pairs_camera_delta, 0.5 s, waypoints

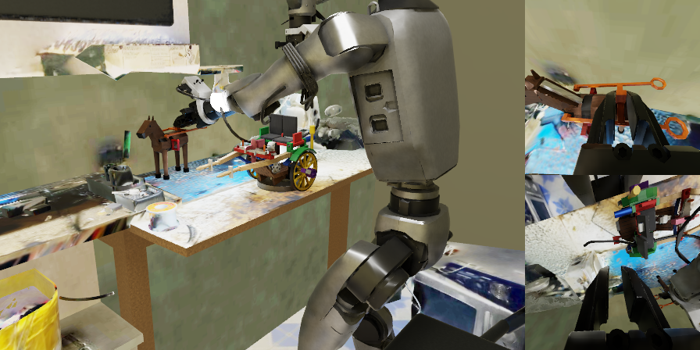R 85 -220 963, 3 96 28, -84 18 -51, 14. L -202 -125 1035, -80 23 56, 50 -25 83, 12. Camera 302, 0 -96 -29

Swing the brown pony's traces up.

R: rotation rx=+0.1 ry=-0.1 rz=+0.0 grip=+1 | L: grip=-2
